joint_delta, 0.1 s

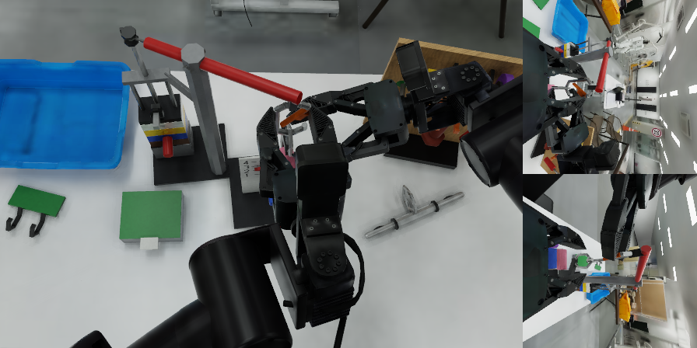R joints -48 -30 59 -56 -37 -11 73, 478 -31 310, -13 93 -34, 99 12 -7, 59. L joints -15 8 -53 -119 37 35 78, 470 -20 398, 93 11 -35, 12 -99 -1, 47. Camera 171 15 1012, 33 0 -94, 1 -100 0

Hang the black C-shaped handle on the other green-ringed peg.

R500511503506504498497467 L500500500500500500500483
